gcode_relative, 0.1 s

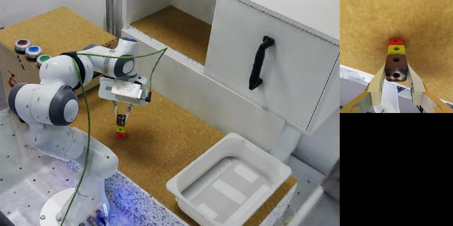R 256 97 96, -22 -13 -97, 51 -86 0, 35. Camera -634 -852 1275, 59 47 -66, 67 -74 7

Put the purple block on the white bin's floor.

G91 G1 X0.9 Y-12.8 Z15.1 A0.0 B0.0 C0.0 S0.0
